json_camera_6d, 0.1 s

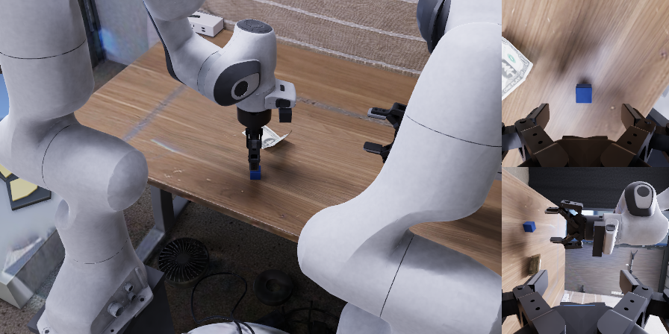R 248 -78 1051, -92 -23 32, -6 -71 -70, 85. L 7 -30 1173, 0 72 69, 0 69 -72, 85. Camera 864, 0 -72 -69
{"right": {"position": [0.248, -0.078, 1.051], "rotation": [-0.390, 0.663, -0.639, -0.063, -0.711, -0.700], "gripper": 0.085}, "left": {"position": [0.007, -0.030, 1.173], "rotation": [1.000, 0.001, -0.001, -0.002, 0.691, -0.723], "gripper": 0.085}}

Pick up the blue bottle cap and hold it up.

{"right": {"position": [0.245, -0.079, 1.050], "rotation": [-0.419, 0.630, -0.654, -0.001, -0.721, -0.693], "gripper": 0.085}, "left": {"position": [0.009, -0.026, 1.180], "rotation": [1.000, -0.004, 0.010, 0.010, 0.689, -0.724], "gripper": 0.085}}
